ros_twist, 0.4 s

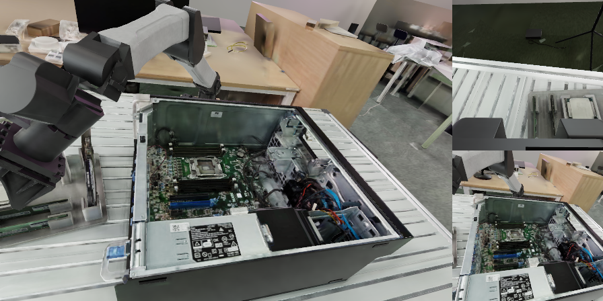R 612 -90 99, 58 -47 -66, -72 -68 -15, 16. Camera 764 221 464, -77 -10 -62, -29 93 22

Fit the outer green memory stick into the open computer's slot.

twist: {linear: {x: 0.000, y: -0.001, z: 0.000}, angular: {x: 0.00, y: 0.01, z: 0.01}}
gripper: {position: 0.016}
